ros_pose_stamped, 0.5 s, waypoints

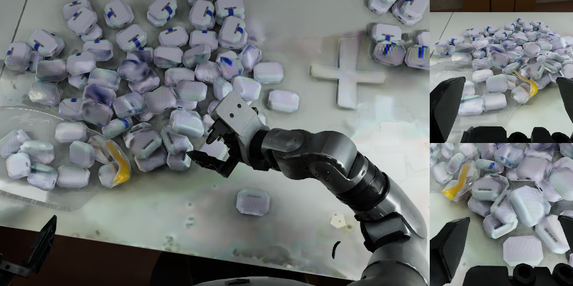R 283 14 109, 39 70 -60, 77 -60 -19, 81. L 164 276 181, 90 -35 -27, -36 -93 3, 81. Camera 83 15 732, 28 -2 -96, -8 -100 0
right_pose: {position: {x: 0.2830, y: 0.0140, z: 0.1086}, orientation: {x: -0.822, y: -0.354, z: -0.354, w: 0.271}}
right_gripper: {position: 0.0814}
left_pose: {position: {x: 0.1639, y: 0.2761, z: 0.1810}, orientation: {x: 0.787, y: -0.135, z: 0.590, w: 0.121}}
left_gripper: {position: 0.0814}

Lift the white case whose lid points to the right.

right_pose: {position: {x: 0.2683, y: -0.0018, z: 0.0615}, orientation: {x: -0.850, y: -0.427, z: -0.275, w: 0.138}}
